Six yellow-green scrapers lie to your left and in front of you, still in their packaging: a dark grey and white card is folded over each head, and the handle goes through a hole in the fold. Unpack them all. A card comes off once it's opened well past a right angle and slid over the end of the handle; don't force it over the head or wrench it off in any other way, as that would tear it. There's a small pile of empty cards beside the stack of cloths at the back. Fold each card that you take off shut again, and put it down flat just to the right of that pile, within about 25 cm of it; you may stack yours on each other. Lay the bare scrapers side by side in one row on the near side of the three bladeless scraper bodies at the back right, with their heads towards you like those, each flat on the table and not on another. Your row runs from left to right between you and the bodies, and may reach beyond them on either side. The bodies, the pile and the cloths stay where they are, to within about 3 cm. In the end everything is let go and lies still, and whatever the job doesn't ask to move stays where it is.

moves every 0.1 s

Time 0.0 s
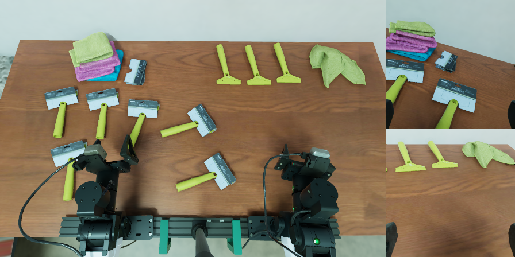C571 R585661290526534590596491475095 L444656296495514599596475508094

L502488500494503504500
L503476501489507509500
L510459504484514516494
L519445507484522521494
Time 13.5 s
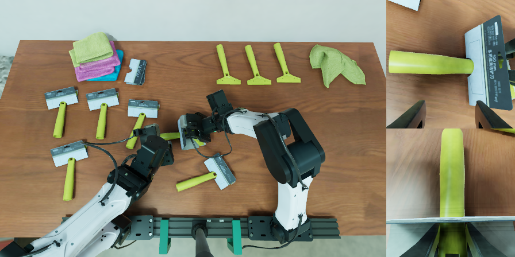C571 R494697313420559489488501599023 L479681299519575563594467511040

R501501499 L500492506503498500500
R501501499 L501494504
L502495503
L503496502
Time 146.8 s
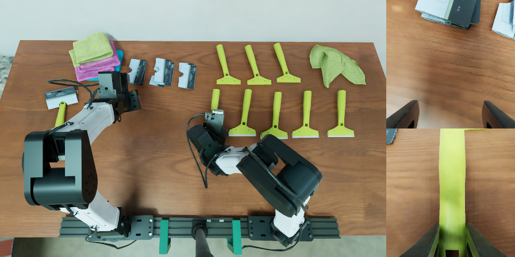C571 R522696327513555583599500485023 L442687343504583555599488510052

R510508500499503498490 L413448477514504508500
R509509500499503498490 L412451474513504509500
R509509500498503498490 L413454471513504510500
R507508500498503498540 L413456470513505511500
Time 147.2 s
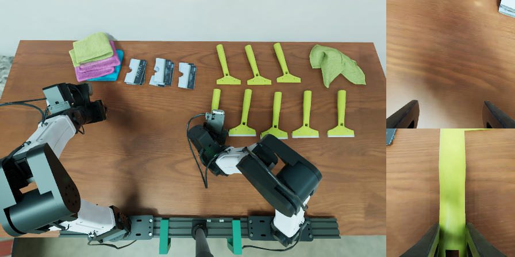C571 R523697327513554583599500484028 L415683331504582557598486513052

R506508499498502498540 L413457469512506512500
R499487509500501500533 L415458472512506514500
R490463520503501503505 L414456478513506516500
R488445521504500504500 L425462488512506517500
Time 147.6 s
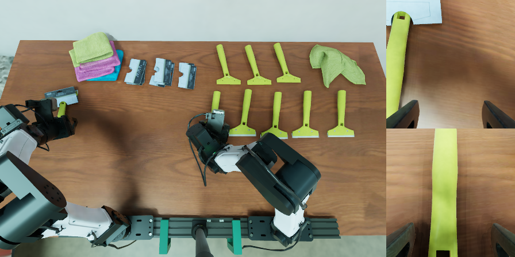C571 R524697328518557580598494482065 L391682318504580560598485513052

R485431521506499506500 L437471490510505517500
R489437512506499506500 L461475499508505516500
R494450504504499505500 L475474505508503516500
R499474498502499503500 L480470509508502515500
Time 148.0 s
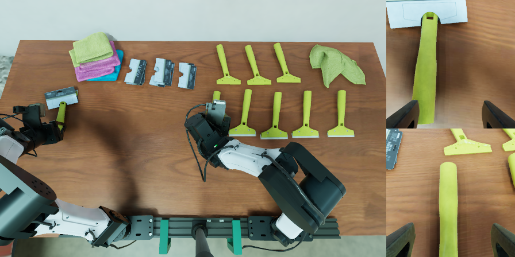C571 R523684329518556581598496481065 L383683316503577563599488510052

R498487498501498502500 L482471505506501513500
R498492499501498502500 L484473502504500511500
R497492499501498502500 L484474501504500511500
R497492499501498503500 L484474501504500511500
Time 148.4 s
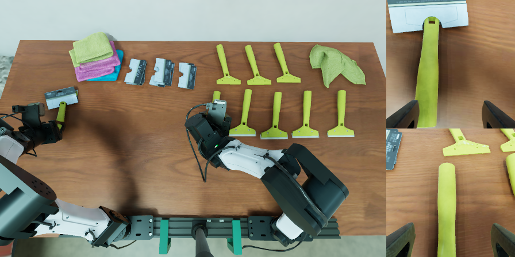C571 R524683329518556581598495481065 L383683316502577564599489509052

R497491500502498503500 L483474501504500511500
R497491500502498503500 L485474502504500510500
R497491500501498502500 L486475503504499509500
R496491500 L487479502503498508500
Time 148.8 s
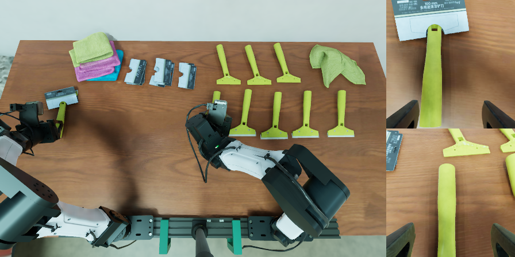C571 R524683329517555581598497482065 L382679317499575566600495507052

R496492500 L489486502502498505500
R497497500 L492493501501499503500
L495497500
hold
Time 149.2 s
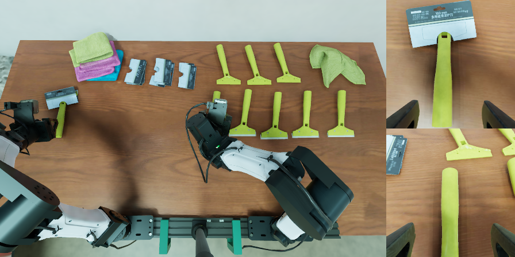C571 R523681329515555582598498483065 L380677317496575566600498508052

hold
hold
hold
hold
L496519503
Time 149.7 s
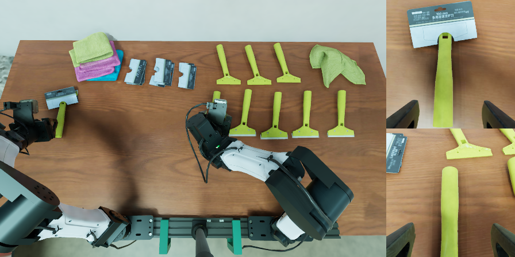C571 R523681329516556582599497483065 L379676317495574567600500508052

L492537505
L495559502498499497500
L503577496494499492500
L511571491493499491500
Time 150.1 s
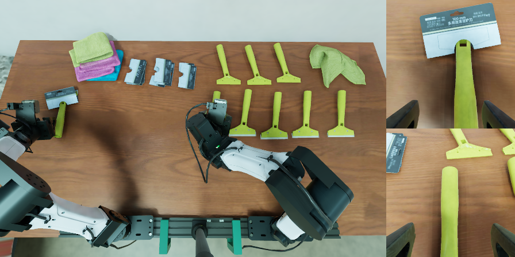C571 R523681329516556582599497483065 L373686322490570571600505508052

L514561488493499491500
L515542488494499492500
L515531488495499492500
L515527488495499493500
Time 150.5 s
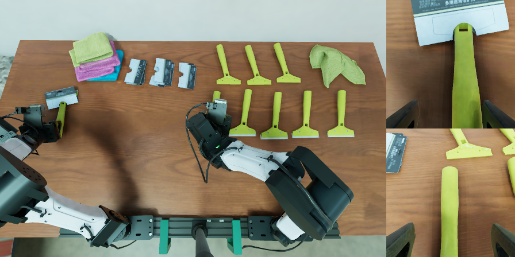C571 R523681329516556582599497483065 L373692321491571570600504508052

L514526488495499493500
L514526488495499493500
L514526489495499493500
L514526489495499493460
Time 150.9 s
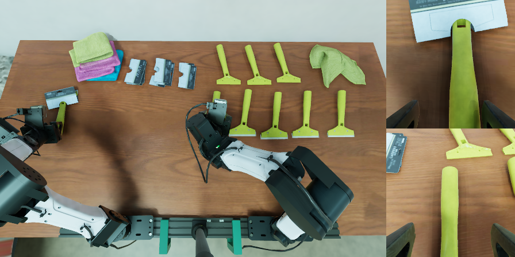C571 R523681329516556582599497483065 L374694320492572569600503508041

L512522491495500493460
L507514494497500496470
L506512495497500496475
L506512495497500496475
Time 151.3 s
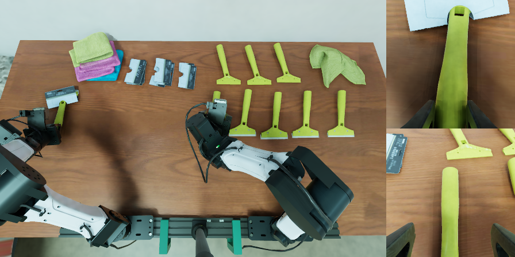C571 R523681329515556582599498483065 L375695320493572569600502508026

L506512495497500496475
L502491499499499499490
L498472502500499501490
L500456502
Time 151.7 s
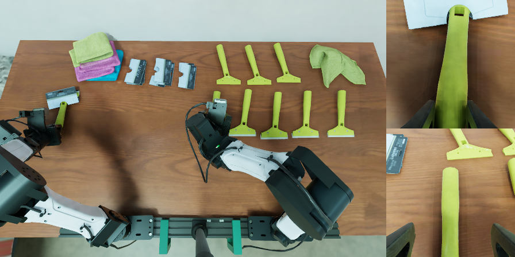C571 R523681329515556582599498483065 L377695318496575567600497509026

L498441504502501504490
L503434509505506507490
L510431512507511509490
L526437515510524511490
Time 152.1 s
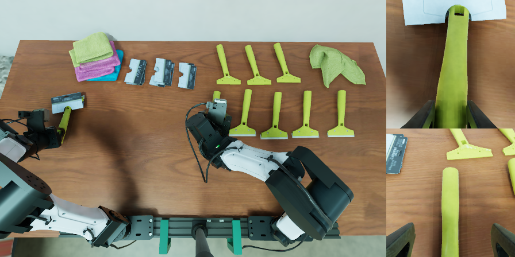C571 R523681329515556582599498483065 L384689313505580559599489507026

L542444518512536511490
L552452520514543510490
L553457521516545510490
L550457522518545511490
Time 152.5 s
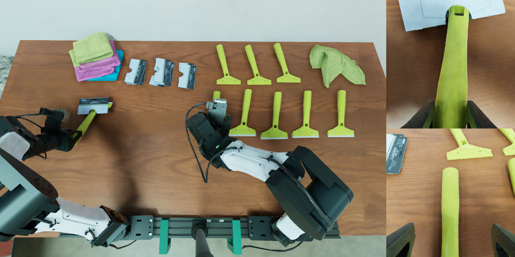C571 R523681329515556582599498483065 L403687311530580551594482472026

L548457523519545511490
R500500500493493498500 L548458523520544510490
R499501499486485495500 L548462522520543508490
R493499499479473493500 L549468520520542507490
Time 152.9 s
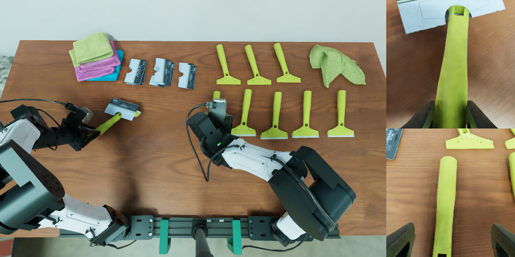C571 R525683328514564576599490490065 L421683311550578538574484435026

R486495501476463494500 L550473520519542505490
R477495499476455497492 L551478518517542503490
R471498496477450499492 L551482517517541502490
R465501492480447502492 L548485517517539502490
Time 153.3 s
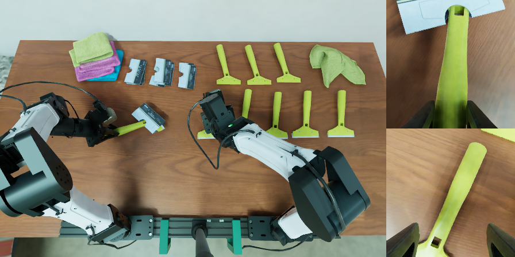C571 R522683328494582557595487530057 L439683311562576516541485410026

R462501491483445505500 L545488517517537501490
R461505489487444508494 L535492517516530500490
R462511487488444510500 L525497516515523500490
R464513484491444513495 L512500516513513500490
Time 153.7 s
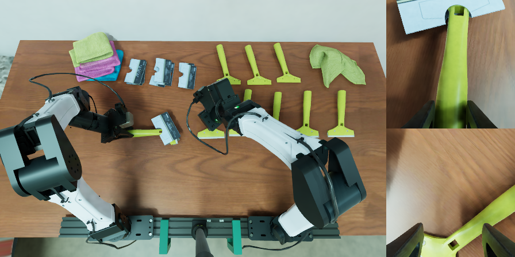C571 R514683327467588534569499572050 L450687311566575501514488402026

R464511485494444517500 L504502517512506501490
R468509485498445522494 L500508517511502501490
R471508486501446525495 L501514512509502501490
R477508485504449529494 L503516507506502502490
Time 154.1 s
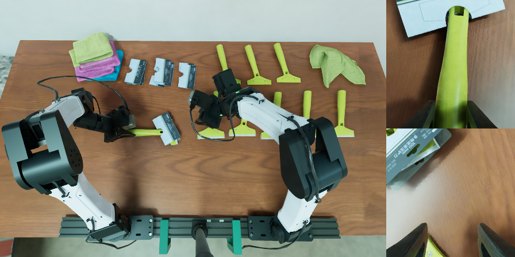C571 R507687326443582506525511596042 L449693313565576504513494401026

R480507487507451532500 L503514507505502503490
R484505488508460532495 L503505508505502505490
R487503491510467530500 L502506506503502508490
R490498492507478523500 L501505504502503509490
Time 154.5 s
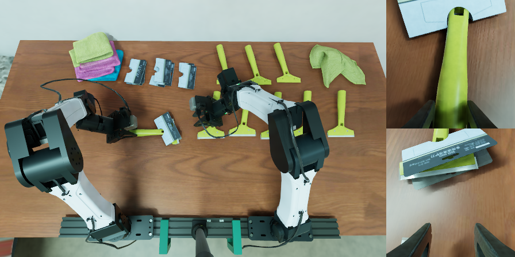C571 R504691324427566485486508599037 L450695314566575506514496401026

R493496494505487517500 L500504503502504510490
R495496496503493512500 L498504502502504510490
R497498496500496509500 L498504502502504510490
R498500496498498507500 L497504501502504509490
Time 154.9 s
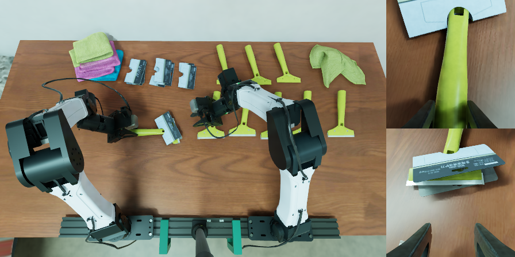C571 R503690323423561482478501598037 L451695314566575506515495401026

R499501497497499506500 L497504501502504509490
R499502497497500504500 L497504501502504509490
R499502497498500503500 L497504501502504509490
R499501498 L497504501502504509490
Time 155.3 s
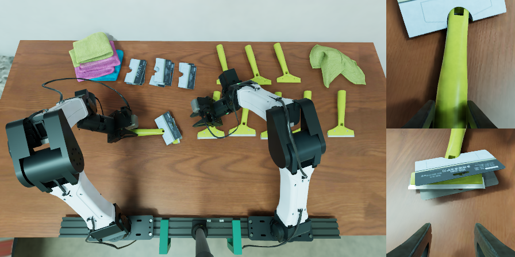C571 R503689323420557480477502597037 L451695314566575506515495401026

R500502498 L497504502502504509490
R501503498 L497504502502504509490
R501503498 L497504501502504509490
R502503498 L497504502502504509490
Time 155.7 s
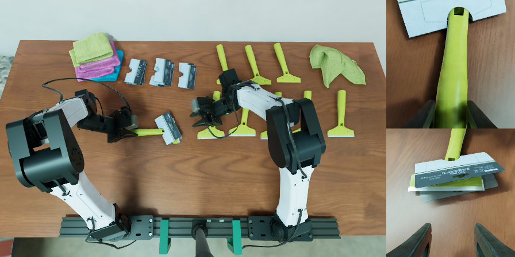C571 R502689323420556480477502597037 L451695314566575506515495401026

R502503498 L497504501502504509490
R502503498 L497504502502504509490
R501502498 L497504501502504509490
R500502499 L497504502502504509490
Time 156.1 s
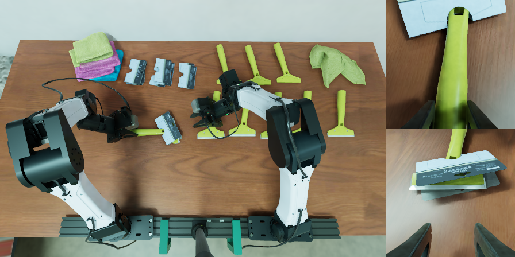C571 R503690323420556480477502597037 L451695314566575506515495401026

L497504502502504509490
L497504501502504509490
L497504502502504509490
R488509497499494502500 L497503502502505512490
R477518493499487504500 L497502502502505514490
R469518492500489504500 L497501501502505515490
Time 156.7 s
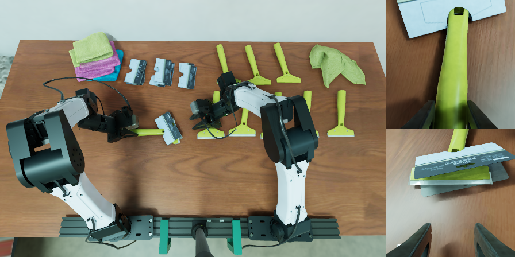C571 R501696322421556474474507596037 L451695314564577506514496401026

R462509491504493504500 L496501501502504515490
R458493491505497503500 L495501501501503514490
R460489486 L494501501501503514490
R467485486496500500500 L494501501501503513490
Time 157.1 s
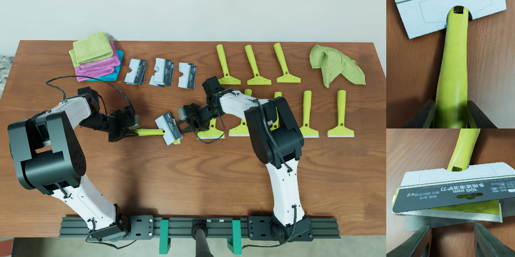C571 R490699319420554473469501595037 L451695314561579505513496401026

R472483489497501499500 L494501501501503512490
R473474494499502498500 L494501501502503511490
R468465494501502498500 L494501501502503511490
R460463492502506497500 L494501501502503509490
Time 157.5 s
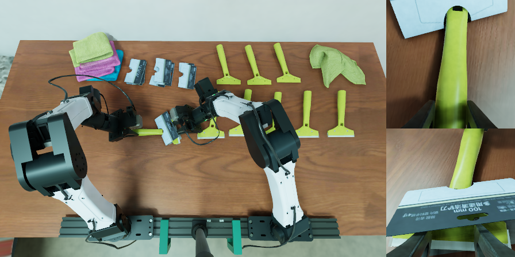C571 R483696317421555473471504596037 L451695314557582504513496401026

R459463496504512495500 L494501501501502507490
R472476497502515493508 L494503501502502501490
R483490498499516492508 L495504501502501495490
R499506500498512495512 L495505501503501493490
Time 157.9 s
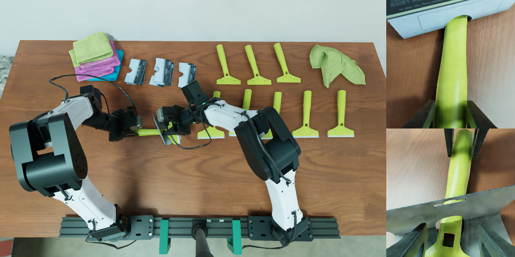C571 R475694317421559484481501598046 L451695314557582504512497401026

R510517501498508497508 L497505501503502491490
R504511501500511499500 L498505501502501493490
R494505501500515499500 L498504501501501495490
R486505499498512496500 L498504501500500497490
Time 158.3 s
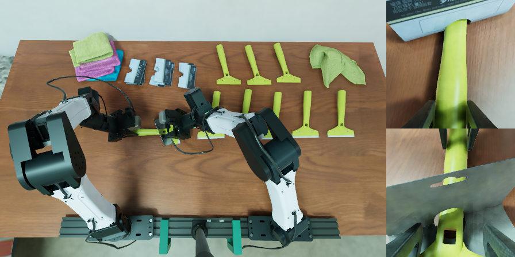C571 R475697316418556491489501599052 L451695314560580505510499401026

R478506500498508493500 L497504502500500497490
R478505499499505494500 L497504502500500497490
R480503501499503496500 L497504502501500497490
R487502502499503497500 L497504503501500497490
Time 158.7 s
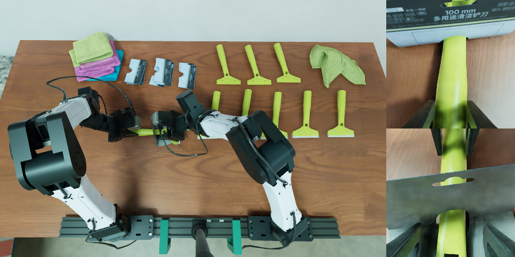C571 R470698316420559493493502600052 L451695314560580505510499401026

R490501503500502498500 L497504502500500497490
R492501502500502498460 L498504502500500497490
R493500501500501498460 L497504502501500497490
R493501500500501498468 L497504502
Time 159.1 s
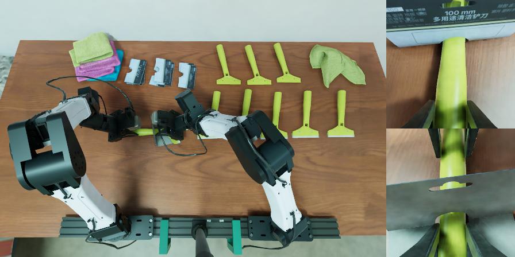C571 R469698316420559493494503600023 L451695314561579505511499401026

R494501502501502497478 L498505501
R494501502501502498478 L498504501
R494501501501501498478 L498504501
R494501501 L495491505502500499520
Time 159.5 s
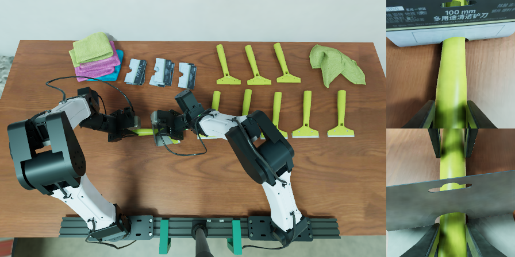C571 R469698316420559493493503600023 L451695314561579506511499401027

R494501501 L492478509504499500520
R494500501 L487463509503492501516
R498499501 L484446514504485500500
R501498502 L489445514502464501500
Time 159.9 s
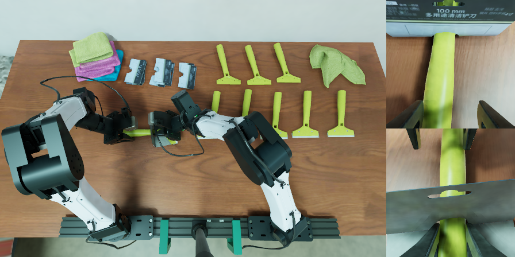C571 R467698315420560494494502600023 L447691312556583505518494402044

R503499503 L495451515499446502500
R503499503 L504462504494435496500
R503499503 L509473495490431488500
R503499503 L514479492492432482500
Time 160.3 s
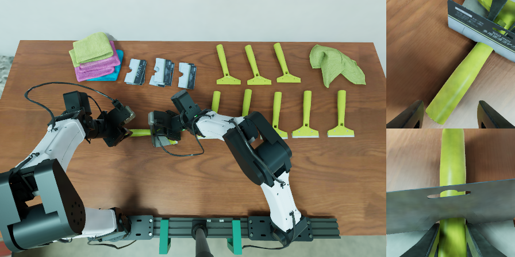C571 R467698315421560494494502600022 L446684313539585534570497428044

R503499503 L514480491494432478500
R503499503 L515478489498435474500
R503499503 L515478489502437472500
R502499502 L517480487504446473500
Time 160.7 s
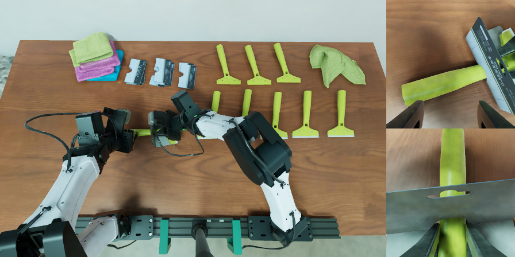C571 R467698315421560493494503600022 L451681308524580556597484482044

R501499501 L517482485504455474500
L511485490503471480500
L507486496503484487500
L505487502504493492500
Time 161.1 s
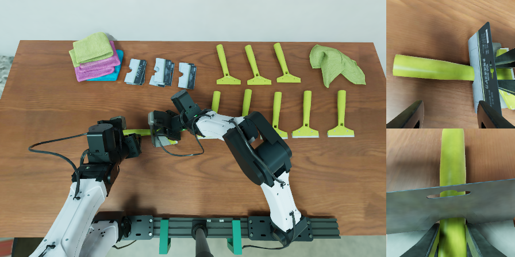C571 R467698315421560493494503600022 L453680304516577562595471512044

L507487502504498494500
L507487503505500495500
L508486504505502495500
L508486504505503496500
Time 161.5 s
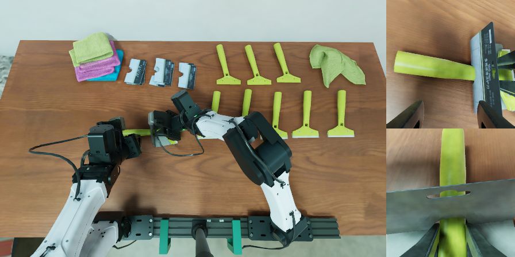C571 R467698315421561493494503600022 L453680304515577562594470514044

L508486504505503496500
L508488504504503496500
L507491503503502496500
L506493503502502497500
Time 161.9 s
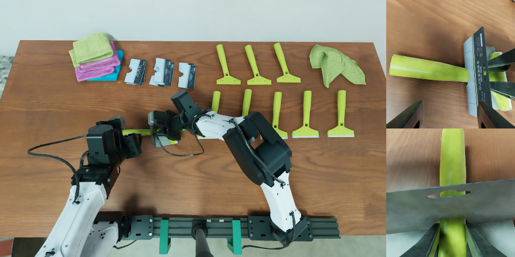C571 R467698315421561493494503600022 L454678304518575564594467512044

L504494503
L502496502
L500496503
L500496503
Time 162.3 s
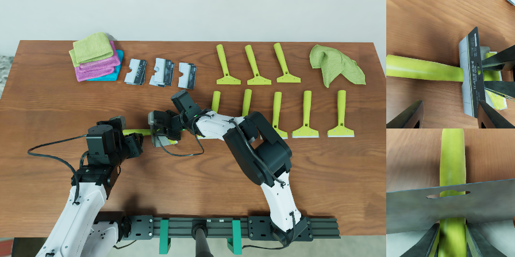C571 R467698315421561494494503600022 L455678304520574564593465511044

L499497502
L499497502
L499497502
L499497502
L499497502
L499498502
hold
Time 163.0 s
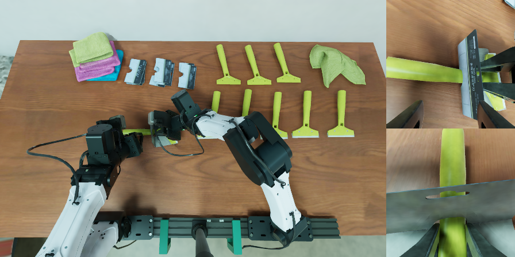C571 R467698316421561494494502600022 L455677305520573565593465511044

hold
hold
L510509497500501501516
L521518493500502502516
L522532491497502502519
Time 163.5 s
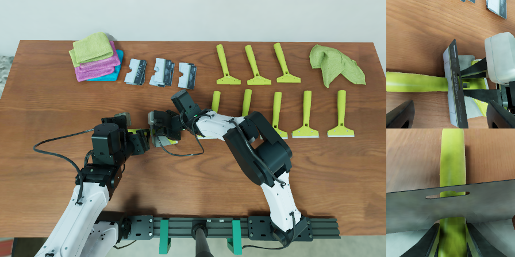C571 R467698316421561494494502600022 L461675307523568569594465503063

L515548488492500503512
L504549490491497503506
L500542491492498502500
L498530489493499501500
